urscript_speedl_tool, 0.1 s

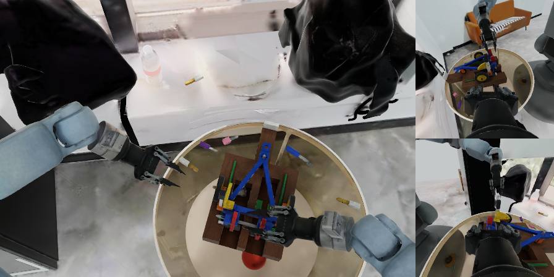R 100 1016 225, -84 50 24, 27 0 96, 36. L -72 1017 331, 74 64 -21, -41 17 -90, 32. Camera 1232, 0 92 40, 100 0 0

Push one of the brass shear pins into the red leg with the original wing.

speedl(in_tool([0.000, 0.000, 0.000, 0.00, 0.00, 0.00]), a=5) # right
rq_move(166) # right
speedl(in_tool([-0.130, -0.078, -0.035, -0.21, -0.29, 0.00]), a=5) # left
rq_move(176) # left
